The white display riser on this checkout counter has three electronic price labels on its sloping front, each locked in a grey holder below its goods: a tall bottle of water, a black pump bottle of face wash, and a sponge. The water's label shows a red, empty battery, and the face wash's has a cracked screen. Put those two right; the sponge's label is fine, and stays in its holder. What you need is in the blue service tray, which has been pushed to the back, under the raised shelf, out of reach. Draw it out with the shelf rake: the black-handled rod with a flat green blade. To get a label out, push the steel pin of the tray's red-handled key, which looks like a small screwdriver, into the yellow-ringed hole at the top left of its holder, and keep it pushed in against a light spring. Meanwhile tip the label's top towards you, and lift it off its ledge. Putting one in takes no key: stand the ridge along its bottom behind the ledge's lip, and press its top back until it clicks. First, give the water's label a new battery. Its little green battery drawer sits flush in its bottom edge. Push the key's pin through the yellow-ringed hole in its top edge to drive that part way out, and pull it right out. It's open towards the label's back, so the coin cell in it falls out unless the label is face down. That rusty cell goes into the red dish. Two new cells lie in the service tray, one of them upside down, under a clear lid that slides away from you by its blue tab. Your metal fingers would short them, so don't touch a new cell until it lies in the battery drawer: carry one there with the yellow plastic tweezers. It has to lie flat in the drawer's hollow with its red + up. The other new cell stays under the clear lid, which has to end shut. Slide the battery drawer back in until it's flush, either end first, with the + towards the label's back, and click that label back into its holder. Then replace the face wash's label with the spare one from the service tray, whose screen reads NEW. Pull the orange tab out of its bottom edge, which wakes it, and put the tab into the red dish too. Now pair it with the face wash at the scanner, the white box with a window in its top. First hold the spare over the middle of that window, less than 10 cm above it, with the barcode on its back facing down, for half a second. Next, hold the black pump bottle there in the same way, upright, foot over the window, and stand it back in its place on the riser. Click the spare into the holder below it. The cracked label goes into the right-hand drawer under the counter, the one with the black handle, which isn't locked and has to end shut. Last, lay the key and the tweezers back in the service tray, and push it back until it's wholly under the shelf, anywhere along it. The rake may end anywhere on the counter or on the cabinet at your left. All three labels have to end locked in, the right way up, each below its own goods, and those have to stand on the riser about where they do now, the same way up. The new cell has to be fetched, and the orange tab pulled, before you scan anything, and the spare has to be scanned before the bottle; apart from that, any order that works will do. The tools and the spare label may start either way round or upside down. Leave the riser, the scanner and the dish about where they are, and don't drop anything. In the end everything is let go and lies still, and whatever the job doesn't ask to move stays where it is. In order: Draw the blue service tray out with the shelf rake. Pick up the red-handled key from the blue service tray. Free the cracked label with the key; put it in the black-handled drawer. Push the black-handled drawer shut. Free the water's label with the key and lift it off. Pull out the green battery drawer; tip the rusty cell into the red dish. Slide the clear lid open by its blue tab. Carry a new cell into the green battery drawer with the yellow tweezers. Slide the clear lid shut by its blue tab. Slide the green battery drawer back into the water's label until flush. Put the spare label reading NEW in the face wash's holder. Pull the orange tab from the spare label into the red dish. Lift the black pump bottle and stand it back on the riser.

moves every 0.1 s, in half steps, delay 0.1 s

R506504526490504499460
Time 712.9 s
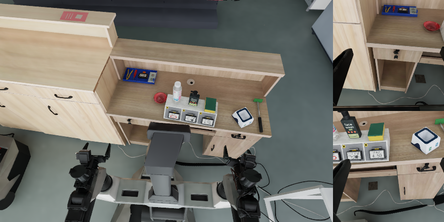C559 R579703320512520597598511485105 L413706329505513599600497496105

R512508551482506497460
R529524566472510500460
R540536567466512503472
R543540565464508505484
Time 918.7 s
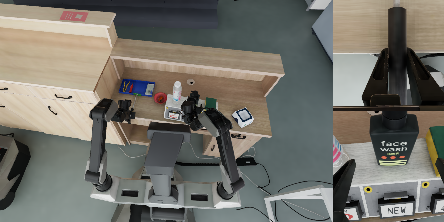C559 R539735406525542587596500472093 L434770409508582557599501485020

L503502588510500499490
L505502586508500497490
L505502586508500497490
L503502586508500499490
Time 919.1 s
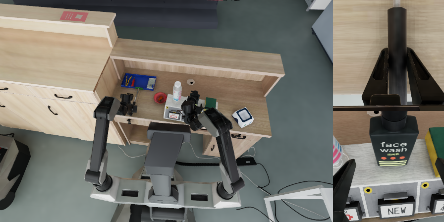C559 R539735407525542587596500472093 L436771424509580559599500484020

L503502584510500499490
L501498558508500499490
L498498548506498500490
L498498548
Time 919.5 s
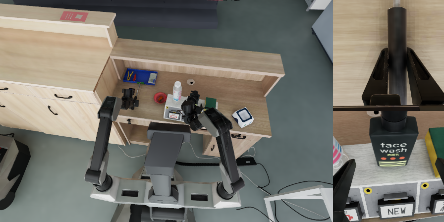C559 R539735407526542587596500472093 L438773435510579561599501484020

L500496552506500500490
L497496538506500500490
L493494511
L491490493
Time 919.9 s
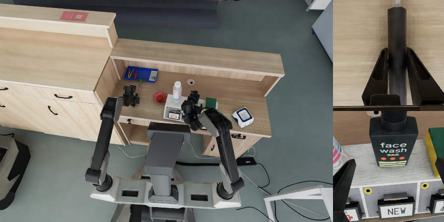C559 R539735407526542587596500472093 L438773441510578562599501484020

L489488487
L491490489
L491492489
L491494487
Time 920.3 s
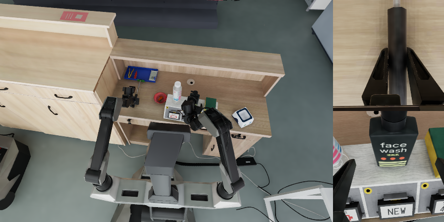C559 R539735407526542587596500472093 L438772438510577563599501484020

L491492487
L491492493
L494494498
L494494502
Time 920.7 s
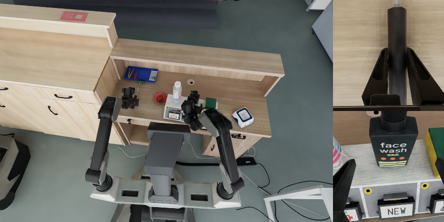C559 R539735407526542587596500472093 L437772436510577563599501484020

L494494502
L494494504
L494494504
L494496502
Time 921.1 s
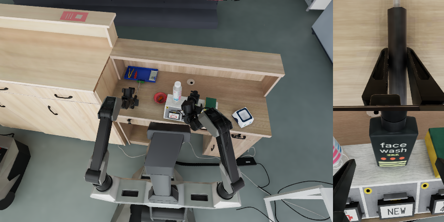C559 R539735407526542587596500472093 L437772436510577563599501484020

L496498502
hold
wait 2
R503512516500498502500 L500512498502500500490
R505524532500496502500 L500522498504500498490
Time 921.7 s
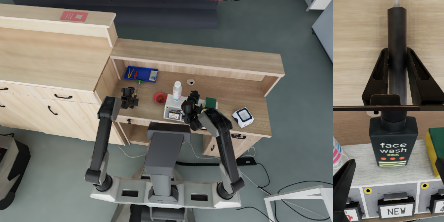C559 R539735407525541588596500472093 L437771436510576564599501484020

R512536543498496500500 L500530496504500498490
R516542547 L497534492502500500490
R515534539 L498522494500500500526
R512530529 L498512496500500500526
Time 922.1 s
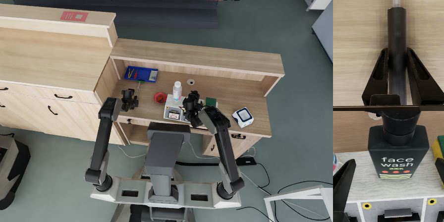C559 R541739415523541588597501474093 L437775436511574567599500484022

R508524523 L498510496498500500521
R506522524 L500510494498500500505
R503516514498498500460 L500510494
R500510504498498500460 L500510494
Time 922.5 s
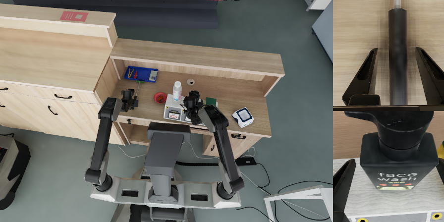C559 R543742420523542588597500474087 L437775437511573567599500484044

R500506500498498500460 L500506496
R500504500500498500460 L500504498
R500504500500500500460 L500504498
R500504500500500500460 L500504498
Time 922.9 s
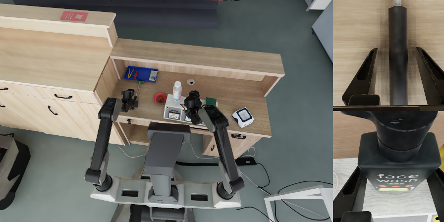C559 R543743420523542588597500475062 L437775436511573567599500484044

R500504500 L499480488
R500504498 L498456480
L497434468
L497420468
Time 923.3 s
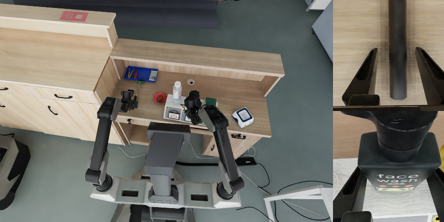C559 R543743420523542588597500475062 L436771432511575565599500484044

L497428468
R498490498 L497438458
R498476498 L496442450
R496466498 L496448450
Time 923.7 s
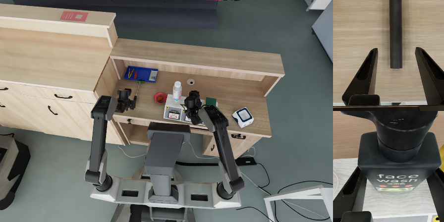C559 R543743420523542588597500475062 L434760423511575566599500484044

R500458500 L498444450
R504450504 L498442446
R507444507506500503490 L498444450
R535430505508500505490 L496442448
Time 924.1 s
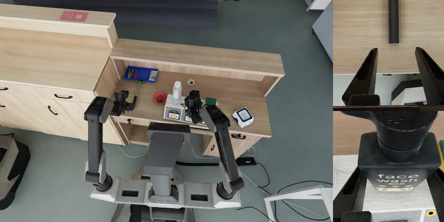C559 R544741419523545586597498475062 L433751413511575566599500484044

R564420501510500505490 L493442440502498500500
R586422497512502503490 L497458462
R584428497512504505490 L501476488
R574440496510502503490 L504494500
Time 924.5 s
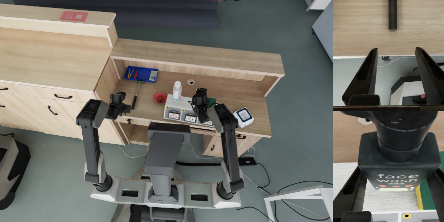C559 R556733417521545587597500477062 L431744406511574566599500485044

R574450494508502501490 L504496500
R578458494508502501490 L504494500
R576462494508504501490 L504494500
R580468491508504501490 L502496500
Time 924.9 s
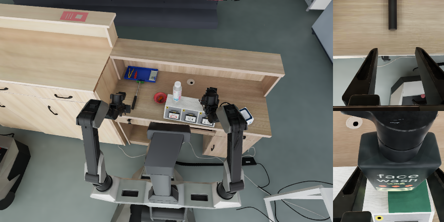C559 R569731415521545587597500477062 L432744406510574566599500485044

R580474491506502502490
R578478492506502500490
R578484492506504500490
R577488490506504500490
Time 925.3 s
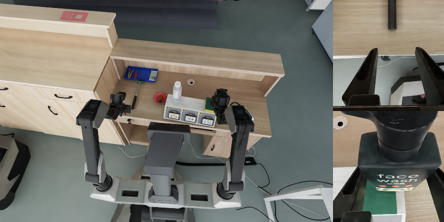C559 R582732413520546587597501477062 L432744406510574566599500485044

R575492488506504500490
R577494488506502498490
R577498486
R575500486
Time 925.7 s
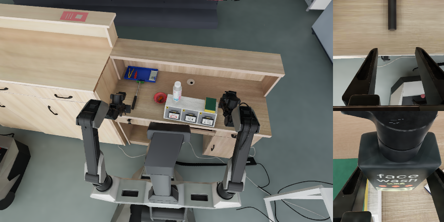C559 R596734410520545587597500478062 L432744406510574566599500485044

R575502484
R577502484504504500490
R575502482504504500490
R575502482504504498490
